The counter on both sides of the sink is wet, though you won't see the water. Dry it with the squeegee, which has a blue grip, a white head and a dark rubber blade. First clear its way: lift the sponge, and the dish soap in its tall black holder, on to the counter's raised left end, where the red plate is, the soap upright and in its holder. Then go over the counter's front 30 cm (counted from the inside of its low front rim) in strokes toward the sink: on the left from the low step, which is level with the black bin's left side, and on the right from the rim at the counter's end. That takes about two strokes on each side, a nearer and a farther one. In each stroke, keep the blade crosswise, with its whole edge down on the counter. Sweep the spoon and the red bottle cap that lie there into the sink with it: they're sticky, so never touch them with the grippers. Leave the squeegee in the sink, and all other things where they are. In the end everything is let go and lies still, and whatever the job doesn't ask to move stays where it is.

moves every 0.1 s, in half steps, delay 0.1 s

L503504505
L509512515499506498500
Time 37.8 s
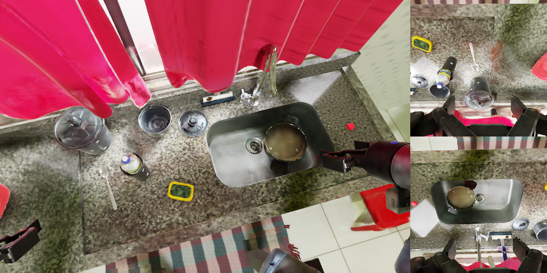C569 R580629295488588546403501474087 L405625249488586549403500475087

L518526532497514497500
L526542548493524494500
L533556563494530492500
L536568574492536490500
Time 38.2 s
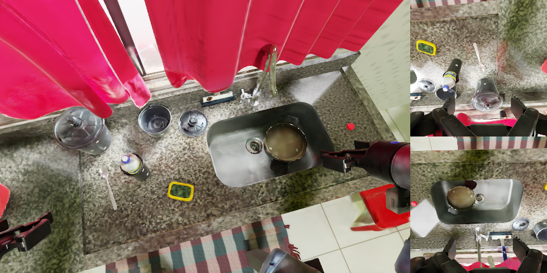C569 R580629295488588546403501474087 L409631257497588547401503488087

L541578581495542488500
L539588585497546487500
L537594586502548484500
L536600584505550483500
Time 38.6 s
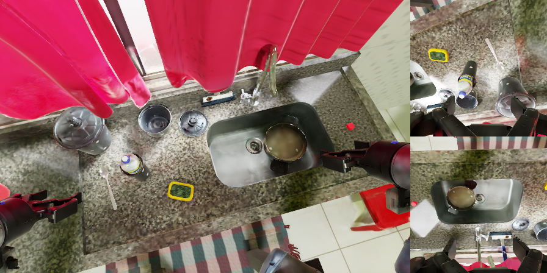C569 R580629295488588546403501474087 L417647272517588544402511516087

L533604579511552480500
L527606571516552479500
L518606563522550479500
L513600553525548478500
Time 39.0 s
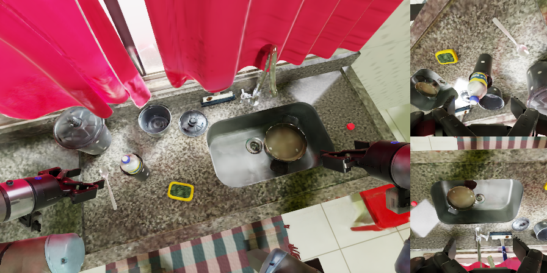C569 R580629295488588546403501474087 L422666286542581542415520548087

L508596541531544477500
L504588530533540478500
L499582518536534481500
L495572509536530483500
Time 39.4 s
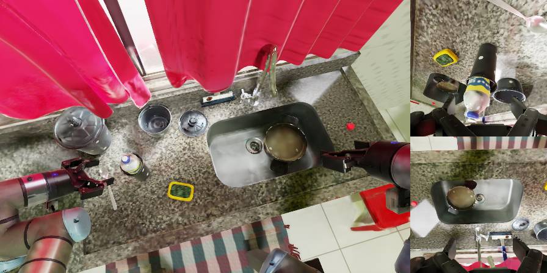C569 R580629295488588546403501474087 L423682292564564542434518573087

L493562502536526483500
L493552496533522484500
L491542494530516487500
L490534491525512490500
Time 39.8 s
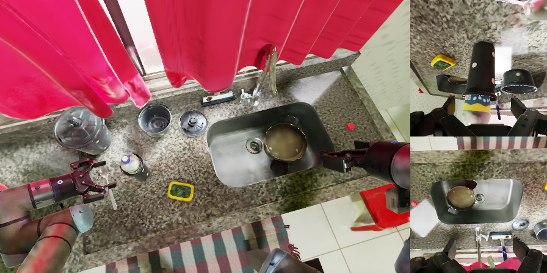C569 R580629295488588546403501474087 L422692292576548545446506584087

L492524492520508493500
L496516493512504495500
L499506496
hold
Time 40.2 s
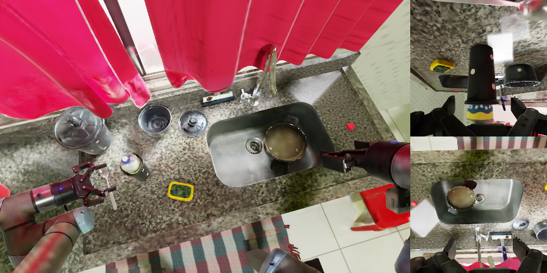C569 R580629295488588546403501474087 L421695291579541546450500586087

hold
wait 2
L507506506
L515512514
L524516519
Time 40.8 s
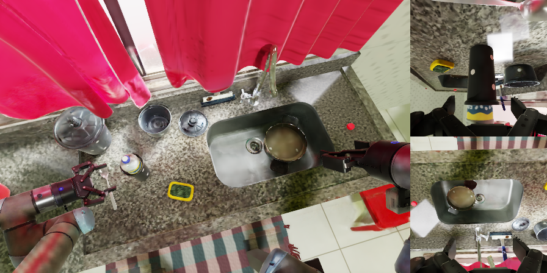C569 R580629295488588546403501474087 L422696292579541546449500586087

L524516519
L522514518
L523514516
L524514517
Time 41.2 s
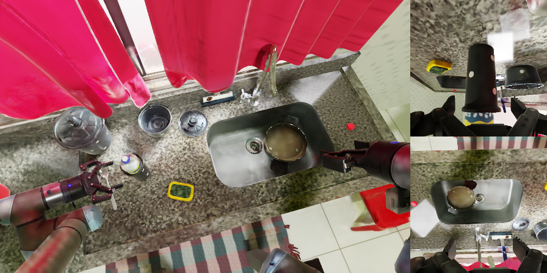C569 R580629295488588546403501474087 L426699295579541546449500586087

L526514517
L526514517
L523512514
L523512514
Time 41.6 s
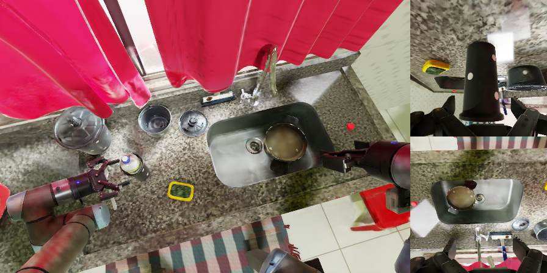C569 R580629295488588546403501474087 L431701297579541546449500586087

L523512514
L526512517
L526514517
L523512516
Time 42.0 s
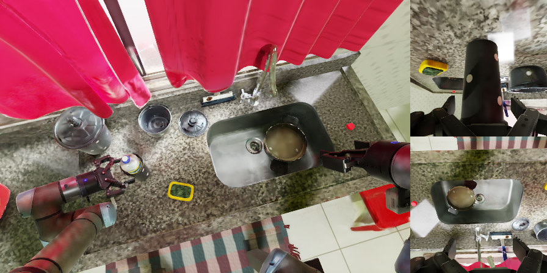C569 R580629295488588546403501474087 L435703300579541546449500586087

L517510513
L514506510
L511504507
L507504506
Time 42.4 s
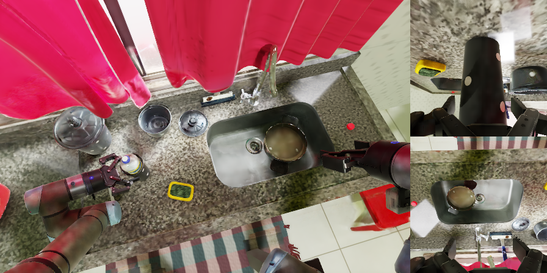C569 R580629295488588546403501474087 L438705301579541546449501586087

L503502505502500501460
L501502502502500501460
L501500502500500500460
L502500501500500500460
